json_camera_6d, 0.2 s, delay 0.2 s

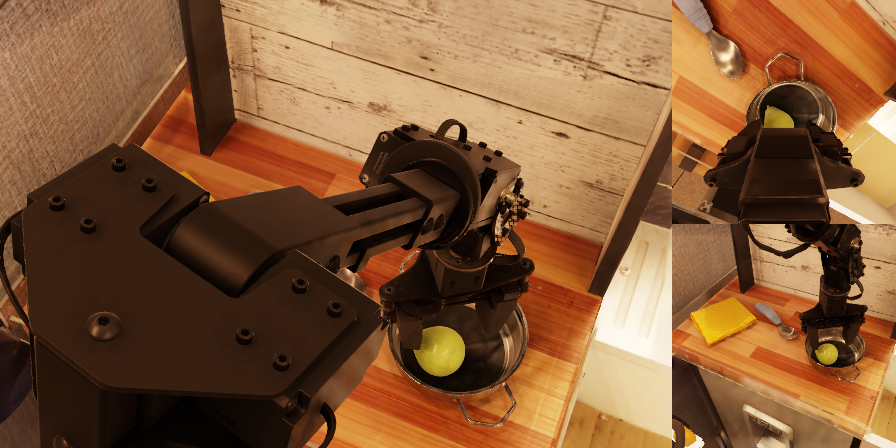R 77 64 629, 1 56 83, 98 -18 11, 44. Camera 605, 0 -57 -82
{"arm": {"position": [0.077, 0.064, 0.629], "rotation": [-0.212, -0.810, 0.546, 0.977, -0.179, 0.113], "gripper": 0.044}}

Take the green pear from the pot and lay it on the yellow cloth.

{"arm": {"position": [0.080, 0.081, 0.646], "rotation": [-0.213, -0.801, 0.560, 0.977, -0.167, 0.132], "gripper": 0.044}}
